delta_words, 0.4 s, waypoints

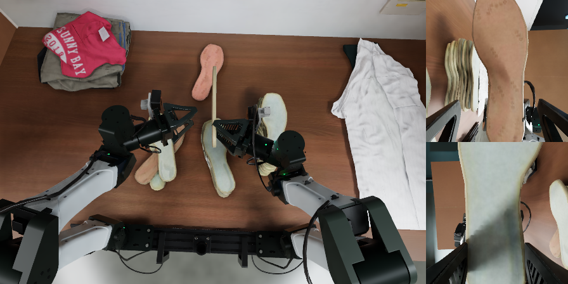R 11 602 233, -91 1 42, 0 100 -4, 56. L -59 605 265, 90 15 42, 14 -99 5, 80. Camera 810, 0 95 31, 100 0 0

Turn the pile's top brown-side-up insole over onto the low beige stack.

R right 2 up 40 near 25 tipaway 20 ccw 3 tipright 14 close 6 L left 22 down 45 near 18 tipaway 3 tipleft 31 open 1
